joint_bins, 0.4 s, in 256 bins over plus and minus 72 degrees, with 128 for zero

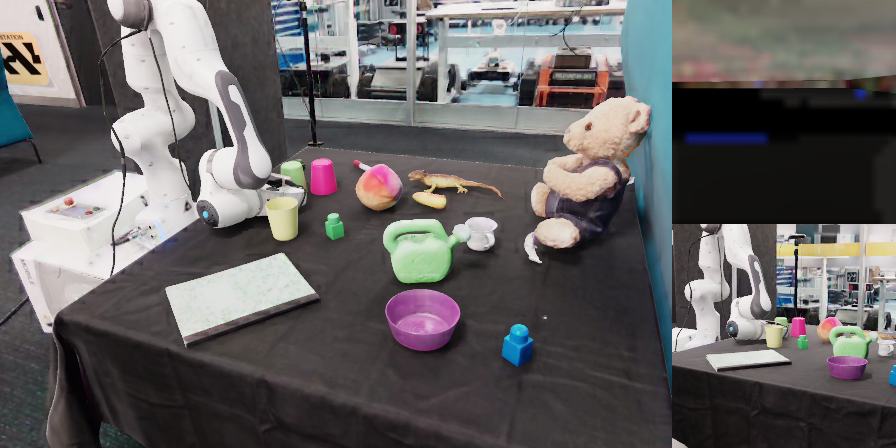R joints 3 7 -20 -159 80 94 -122, 323 102 26, 14 98 -17, -99 15 1, 79. Camera 1005 -912 538, -42 78 -46, 90 44 -7

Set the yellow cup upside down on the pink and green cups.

121 109 121 128 115 125 146 255
